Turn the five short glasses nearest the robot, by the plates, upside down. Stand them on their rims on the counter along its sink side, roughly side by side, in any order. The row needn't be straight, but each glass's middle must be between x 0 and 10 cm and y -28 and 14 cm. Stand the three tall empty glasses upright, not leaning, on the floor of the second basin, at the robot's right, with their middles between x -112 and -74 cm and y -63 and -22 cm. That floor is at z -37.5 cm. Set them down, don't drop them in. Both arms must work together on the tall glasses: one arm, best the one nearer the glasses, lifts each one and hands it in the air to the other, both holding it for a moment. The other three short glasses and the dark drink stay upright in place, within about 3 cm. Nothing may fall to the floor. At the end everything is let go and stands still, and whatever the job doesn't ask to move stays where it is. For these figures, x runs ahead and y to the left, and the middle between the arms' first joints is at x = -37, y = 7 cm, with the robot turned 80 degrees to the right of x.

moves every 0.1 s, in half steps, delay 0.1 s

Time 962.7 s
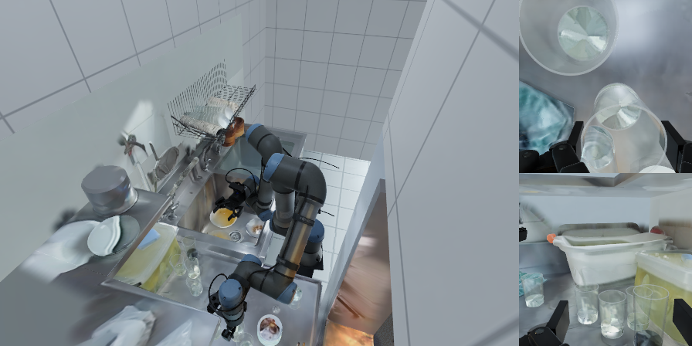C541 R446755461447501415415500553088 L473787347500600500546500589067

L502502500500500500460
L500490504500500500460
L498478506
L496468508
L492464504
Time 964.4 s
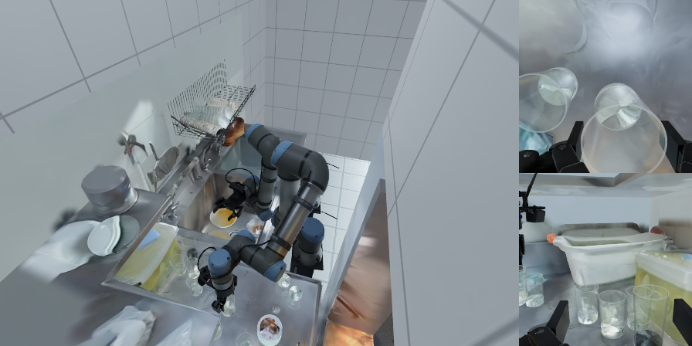C541 R446755461447501415415500553088 L463774369500600499546501589067

L504504500
L502504500
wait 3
L494500512
L473490543
L444478589
L421464634
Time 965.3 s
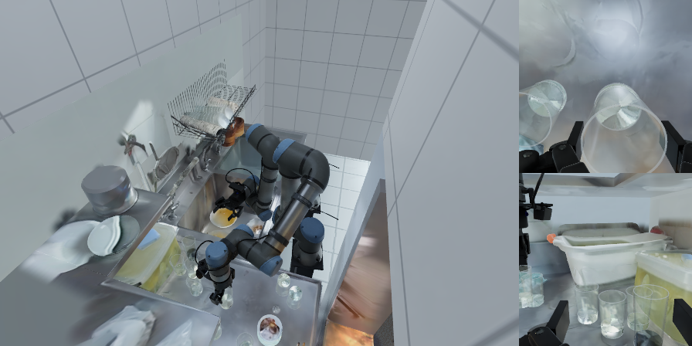C541 R446755461447501415415500553088 L459773376501600500545500589067

L415456672
L420450702
L434446719
L454446721
L476450710
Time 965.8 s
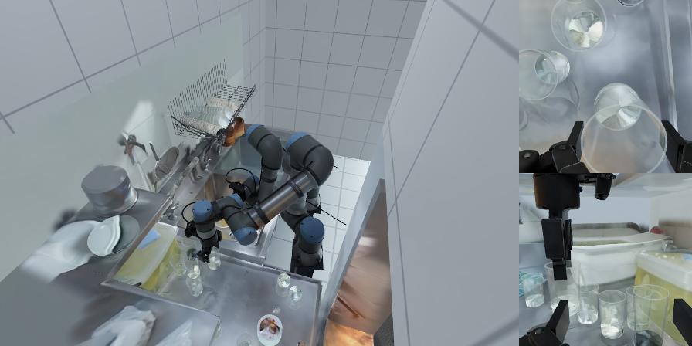C541 R446755461447501415415500553088 L442763418501600500546500589067

L494456684500502502490
L503464644
L506476590
L501488540
L500494510
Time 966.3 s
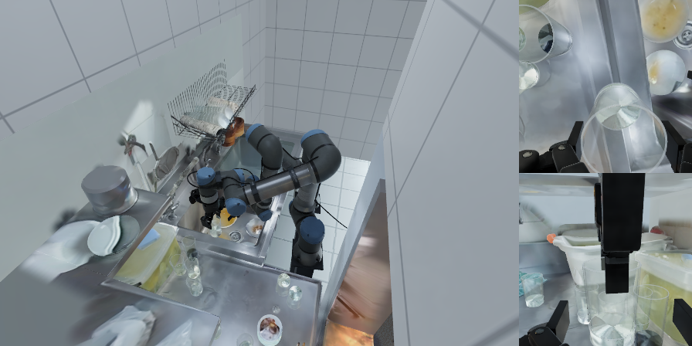C541 R446755461447501415415500553088 L441755452500600500546500589067

L498496500
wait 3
R496508492 L506498510
R494514486 L512498520
R490522478 L515498526
R492522478 L515500526
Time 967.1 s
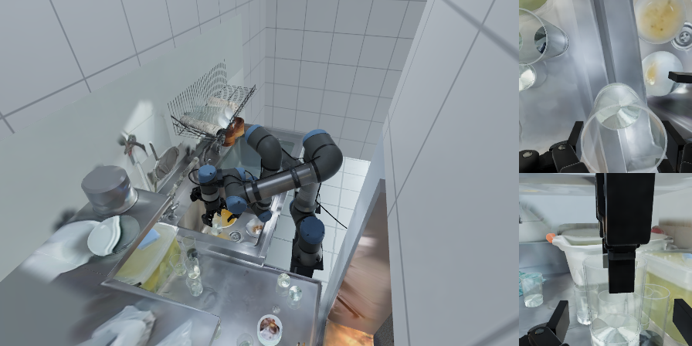C541 R445756460447500415415500553088 L442755454500600500546500589067

R490524478 L517502526
R492522478 L517502528
R494516486500498500460 L512502518
R498508492500498500460 L506502508
R500502498500500500460
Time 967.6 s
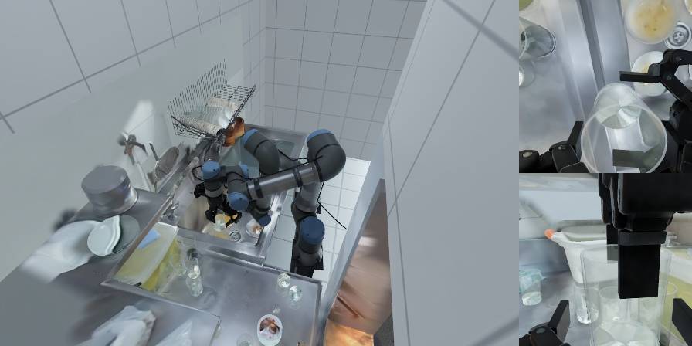C541 R444760455447500415415500553079 L445754460500600500546500589067

R498502498500500500460
R500502498500500500460
R500502498500500500460
R502502498500500500460 L502500502500502498515
L502500502500502498515
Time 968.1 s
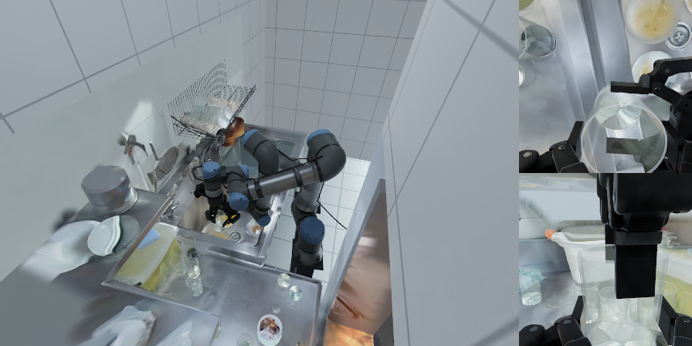C541 R443760455447500415415500553061 L445754459499600500546501589067

L502488502500500498515
L500478500500500500512
L500468500498496496500
L500468500496492492500
R500500500477500462490 L500466498496488488500
